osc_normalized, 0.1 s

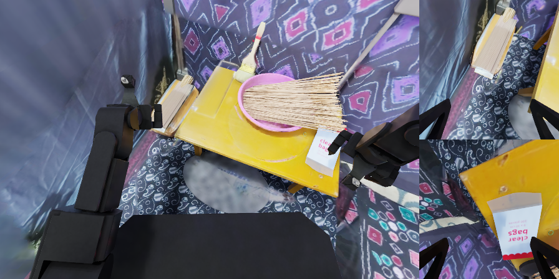R 413 -365 326, 13 -12 -98, 70 71 0, 99. L 579 226 342, 66 0 -75, -1 -100 0, 99. Base. Camera 218 26 805, 50 -1 -86, -2 -100 0

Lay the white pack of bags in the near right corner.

[0.000, 0.000, 0.000, 0.000, 0.000, 0.000, -1.00, 0.000, 0.000, 0.000, 0.000, 0.000, 0.000, -1.00, -0.004, -0.016, 0.016]
